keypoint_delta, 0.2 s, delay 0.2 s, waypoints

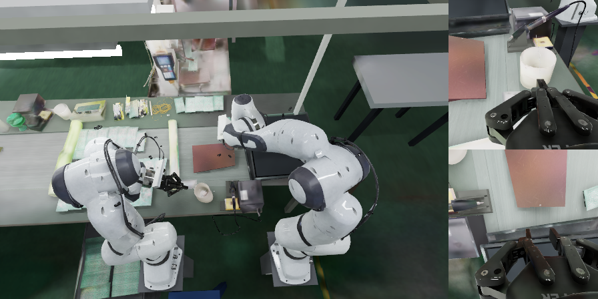R 69 1038 619, 1 100 0, 0 0 100, 37. L -211 1141 423, 88 48 -7, -8 0 -100, 1. Camera 1217, -1 87 49, 100 1 0

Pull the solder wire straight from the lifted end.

R501500499498500498498499507 L499503501500501483502500516
